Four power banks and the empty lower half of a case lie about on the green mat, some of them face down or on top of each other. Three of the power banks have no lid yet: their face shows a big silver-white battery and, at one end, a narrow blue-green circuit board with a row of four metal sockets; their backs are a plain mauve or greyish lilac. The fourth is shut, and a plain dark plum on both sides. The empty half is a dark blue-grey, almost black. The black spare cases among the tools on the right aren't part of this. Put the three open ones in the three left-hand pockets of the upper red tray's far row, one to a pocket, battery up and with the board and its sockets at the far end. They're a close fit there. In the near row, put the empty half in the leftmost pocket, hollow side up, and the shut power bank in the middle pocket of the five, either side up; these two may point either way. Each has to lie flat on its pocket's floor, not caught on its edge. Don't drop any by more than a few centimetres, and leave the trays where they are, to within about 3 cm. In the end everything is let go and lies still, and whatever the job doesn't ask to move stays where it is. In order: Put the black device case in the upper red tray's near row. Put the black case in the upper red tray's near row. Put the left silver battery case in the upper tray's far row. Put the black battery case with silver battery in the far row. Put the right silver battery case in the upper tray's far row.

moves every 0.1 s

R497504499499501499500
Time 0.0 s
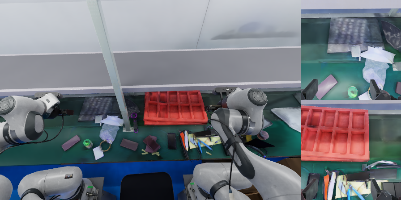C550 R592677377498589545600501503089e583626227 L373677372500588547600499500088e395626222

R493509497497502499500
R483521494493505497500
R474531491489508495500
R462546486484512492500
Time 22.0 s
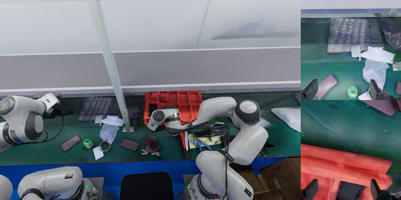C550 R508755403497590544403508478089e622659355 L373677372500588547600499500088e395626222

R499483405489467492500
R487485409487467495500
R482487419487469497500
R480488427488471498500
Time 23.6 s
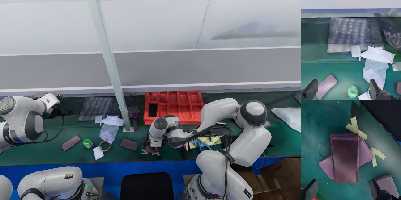C550 R498751361485598515429500429089e624656352 L373677372500588547600499500088e395626222

R503500497
R503500499
R502500500
hold
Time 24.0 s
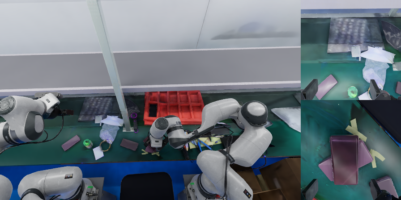C550 R498751360484598515430499429089e625656352 L373677372500588547600499500088e395626222

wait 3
R500503501502500501500
R500506501504500503500
R501516503509500507500
R502526505514501511500
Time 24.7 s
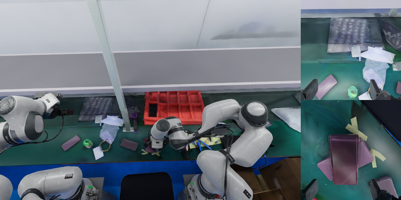C550 R498754361480596519431500428089e626657351 L373677372500588547600499500088e395626222

R503533503514501512500
R502535500511502511500
R500528500507502508500
R496522501505502505500
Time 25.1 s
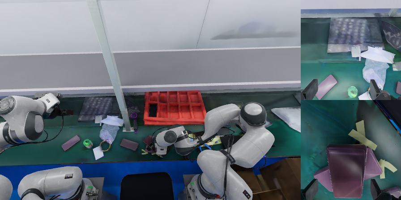C550 R501765361473592527431501428089e629660350 L373677372500588547600499500088e395626222

R493514503503502504500
R491510503502502503500
R489506503502502503500
R489503504502502503500
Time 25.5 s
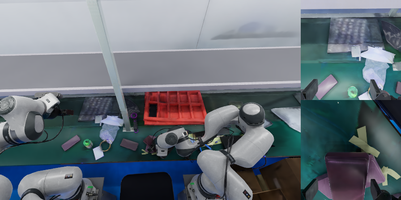C550 R501768360472592528431501428089e629662350 L373677372500588547600499500088e395626222

R489501505502502503500
R489501505502502503500
R489501505502502503500
R489501505502502503500
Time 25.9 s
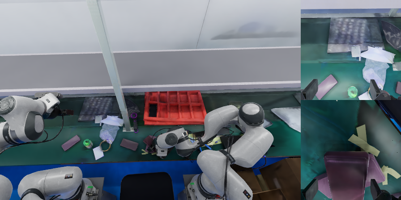C550 R501768361471591529431501428089e629662351 L373677372500588547600499500088e395626222

R491501504501502502500
R493500502
R497500502
hold
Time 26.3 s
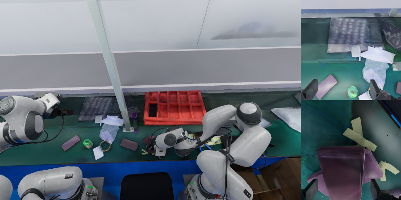C550 R498768361470591530430500429089e627663352 L373677372500588547600499500088e395626222

hold
R502500500
R502500500
R502500500
R502500500
R502499500
R502499500
R502499500
R502499500
R502499500
R502499500
R502499499
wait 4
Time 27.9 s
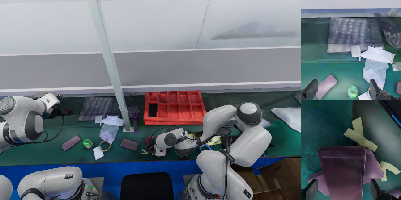C550 R498768361470591530429500429089e627663352 L373677372500588547600499500088e395626222

hold
hold
hold
hold
R500499501501500500460
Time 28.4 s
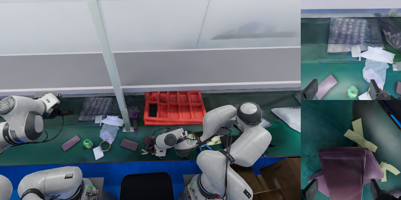C550 R499768361470591530429500429087e628663352 L373677372500588547600499500088e395626222

R500500501501500500460
R500500501500500500460
R500500501500500500460
R499500501500500500460
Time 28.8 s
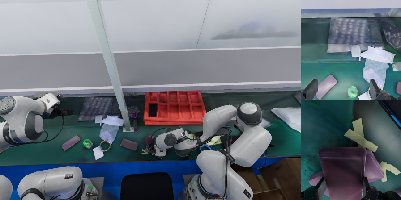C550 R499768361471591530429500429065e628663352 L373677372500588547600499500088e395626222

R499500500500499500460
R499500500500499500460
R499500500500499500460
hold
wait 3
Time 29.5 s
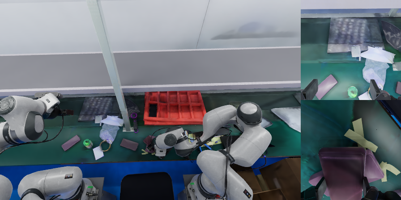C550 R499768361471591530430501429065e628663352 L373677372500588547600499500088e395626222

R499494500 L505502499
R499487500 L511504498499501500500
R502472503500502500490 L526510495496502501500
R507458506500503500490 L541516492494503501500
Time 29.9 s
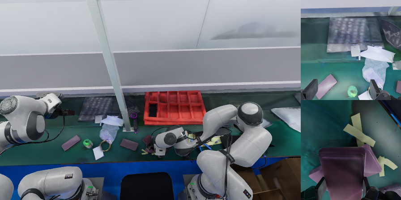C550 R497764362470590530430500429065e629662351 L375678372500589546600501499088e395625223

R528463526501512498490 L561524488490504500500
R548473544502521495490 L574529485487505500500
R564487559502528494490 L581532483485505500500
R569494565501532494490 L584534482484506500500
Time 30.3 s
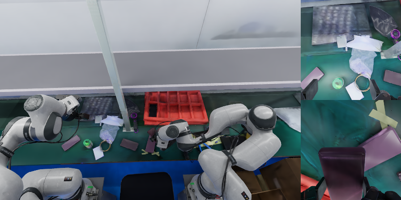C550 R509756375478591536418503443065e635656343 L396685368501593536600501493088e392624224

R568496569501534495490e509475478 L584535482484506500500
R565496572501534495490e502478486 L584535483485506500500
R560496575501532497490 L585536484486505500500
R557496578502531498490 L585537485486505499500
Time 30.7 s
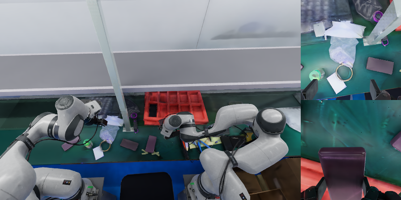C550 R528756396494591541405507471065e639653337 L420696362502597524599501486088e388617231

R553497580501528501490 L585539488488505499500
R550501581500525503490 L586542490489505499500
R545505577499521504490 L586545492490504499500
R539507572499518506490 L587547493490503499500
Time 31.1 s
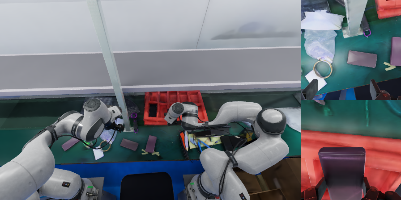C550 R544754420504590544400507495065e639653337 L443708359502599515598501480088e391608246

R527511559498514507490 L587549495490502499500
R517514549498511508490 L588551497490502499500
R506518532498506506490 L588552499490502499500
R500521519497503505490 L586553502491501500500
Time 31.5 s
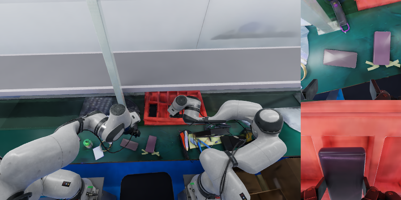C550 R551755434505590544400503506065e640657338 L466722356501600509597501477088e398601269

R496519510497501504490 L585554505491501500500
R495514506498501503490 L586555505491500500500
R496510505e496503506 L576558505491500498500
R496508504 L565561505491499497500
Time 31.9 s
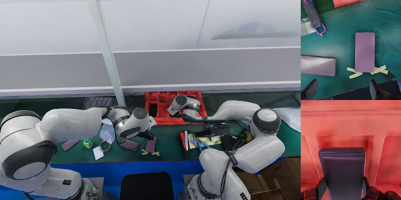C550 R551757435504590543400502506065e639659340 L486737357498600506597503474088e405603301

R497508504 L546559504492499497500
R498508504 L530555503495499499500
R499507503 L519541503
R499504502 L513527504
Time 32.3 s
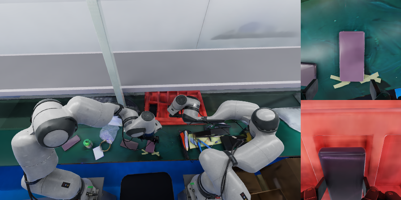C550 R550759436503591542400501506065e639660341 L494753356499600499597500475088e409612322

R499502501 L509513505
L506504506
L505500506
L504499506
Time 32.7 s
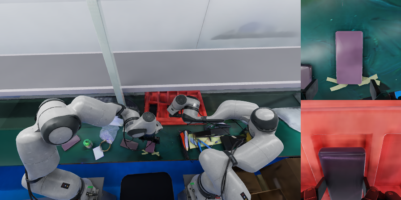C550 R550759436503591542400500506065e638660341 L495755356499600498597500475088e410614324

L503499506
L502500506
L502500504
L501500502
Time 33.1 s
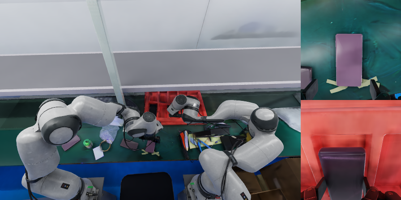C550 R550759436503591542400500507065e638660341 L496755357499600500597501475088e411614324

hold
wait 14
R501501500 L501506500
R502504501 L502513499
R502506502500499500490 L503529497
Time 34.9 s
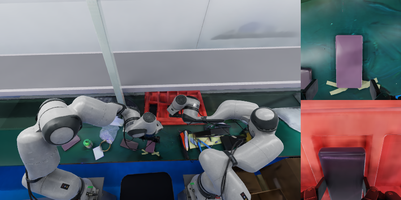C550 R550760436503591542400501507065e638659341 L496756358499600501597501475088e412615325

R501507503 L505544495499500499500
R500505504 L505548494
R499503505 L504546495
R498501505 L504536498
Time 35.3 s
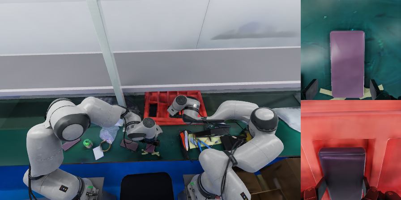C550 R551761435503591541400501507065e638660341 L496768356500600501597500475088e416620330

R498501506 L505526500
R498501506 L506515502
R499501505 L505507502
R499501504 L505503502
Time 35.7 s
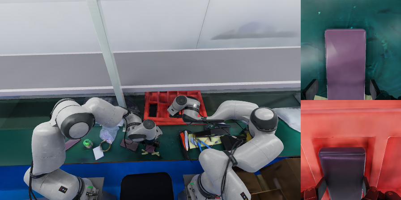C550 R551761436503591542400500507065e638660341 L496773356500600500597500475088e418623332

R498501502 L504501502
R498501501 L503502501
L502502501
L501502501
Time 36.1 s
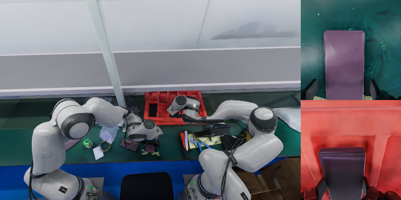C550 R550761437503591542400501506065e638660342 L497773356500600500597500475088e418623332

L501502500
hold
hold
hold
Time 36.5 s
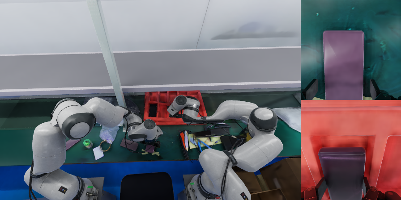C550 R550761437503591542400501506065e638660342 L497773356500600500597500475088e419624333

hold
hold
hold
hold
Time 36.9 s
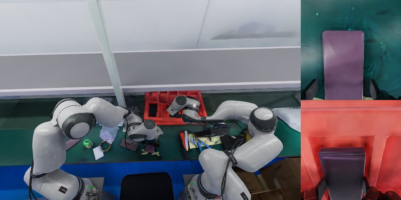C550 R550762437503591542400500506065e638661342 L497773356500600500597500475088e419624333

hold
hold
R502499500500500500524 L500500500500501500460
R502499500500500500524 L500500500500501500460
R501499500500500500525 L500500500500500500460
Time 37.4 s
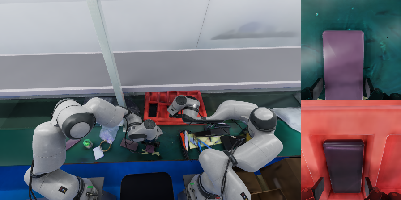C550 R550761437503591542400500506076e638661342 L497773356500600500597500475070e419624333

R501499499500500500517 L500500500500500500460
R500500499500500500509 L500500500500500500460
L500500500500500500460
L500500500500500500460
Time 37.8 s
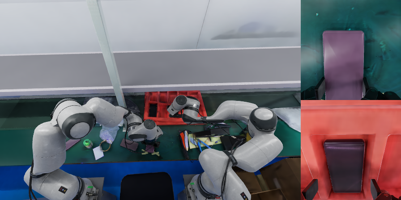C550 R550761437503591542400500506089e638661342 L497773356500600500597500475064e418623333

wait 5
L500493500
L500487500
L500468500499503501490
L499449500499505501490
R497497493 L492423500497518502490
R495495489 L484404500496529504490
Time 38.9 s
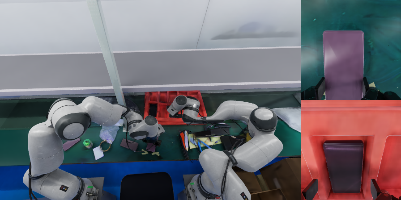C550 R550761436502591542400500505089e638661341 L500762356501600497594498467064e414619329

R488490474500504501500 L465400495495534503490
R482486461500508502500 L450404489495535503490
R475483442500522507500 L437419482495533501490
R483487453500520505500 L441447483497524502490
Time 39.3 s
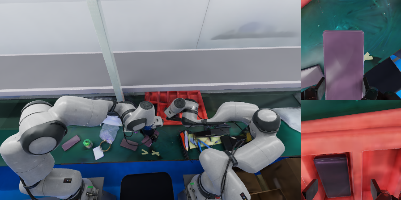C550 R542757426499591542401493513089e639660340 L493734354502599489579492439064e404606312

R481487445500528508500 L437457482498523501490
R493492463501522504500 L450472484499517502490
R487488456501529508500 L448469483498517495490
R494490470501523506500 L457473486498514493490
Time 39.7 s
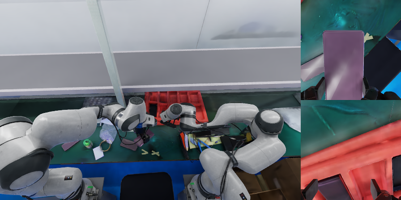C550 R535755412500591541408484535089e640658339 L482724350503599484567486427064e403601289

R486486461501530510500 L447462484496518485490
R480483457500536514500 L442458483494518474490
R485486466499529511500 L454465484495514476490
R479484464499532514500 L453465482494513467490
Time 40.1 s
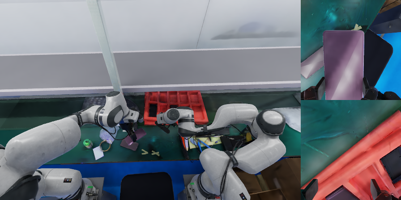C550 R529750401499591542424472559089e640657338 L468714348521595476551468420064e399600270

R475483465498536519500 L457469480491511459490
R468479462498541523500 L458470480487510450490
R463477460498543525500e494510511 L460473484485508446490
R461476460498545526500e491510515 L465475486484507443490
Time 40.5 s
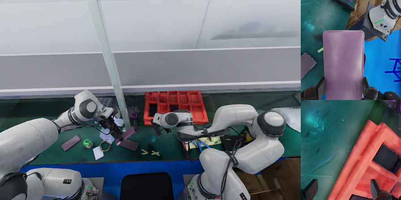C550 R519743390492590543461458582089e639660340 L454705344558572462523441422064e392600268

R460476461498545527500 L470476489484506442490
R461476462498545527500 L472475494482505441490
R461475462498545527500 L472475499481505440490
R461474463498545527500 L471474505481505440490
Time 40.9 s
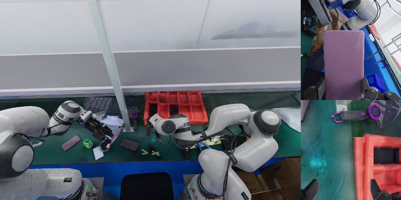C550 R506736378485588546512456589089e635662345 L443699338582525449481428434064e386599288

R456470461497543529500e469499529 L473475511482505444490
R452465460497541532500e465495529 L474477515483504449490
R447459459496535534500 L477480515485504457490
R445454458496531536500 L479481513488503464490
